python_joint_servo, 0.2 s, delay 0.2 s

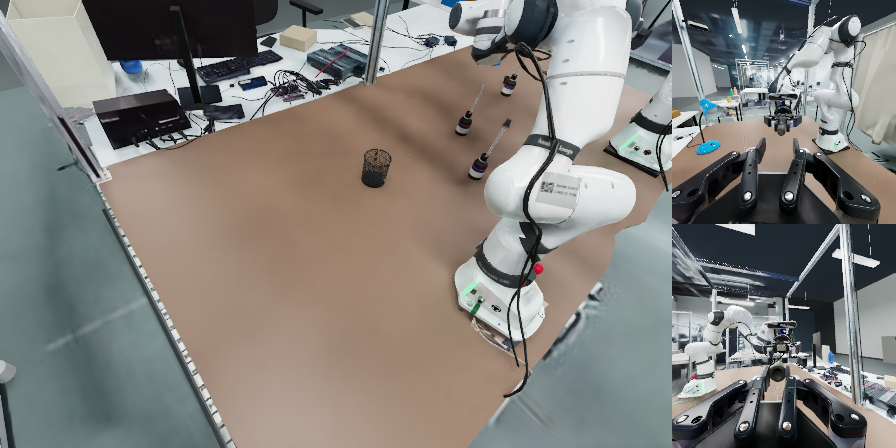R joints 23 -11 -25 -161 108 94 -153, 412 -279 350, 31 94 16, 95 -31 -2, 27. L joints -41 36 -4 -83 -91 118 116, 446 -180 369, -32 -93 -17, -95 32 1, 47. Camera -57 1143 755, 46 -46 -76, -63 -77 8
right.servo_j([0.400, -0.188, -0.434, -2.812, 1.877, 1.635, -2.666])
right.gripper.move(0.027)
left.servo_j([-0.717, 0.624, -0.073, -1.442, -1.585, 2.057, 2.031])
left.gripper.move(0.047)

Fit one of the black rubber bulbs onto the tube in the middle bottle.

right.servo_j([0.428, -0.169, -0.403, -2.790, 1.944, 1.646, -2.692])
right.gripper.move(0.000)
left.servo_j([-0.718, 0.633, -0.074, -1.433, -1.584, 2.059, 2.029])
left.gripper.move(0.046)
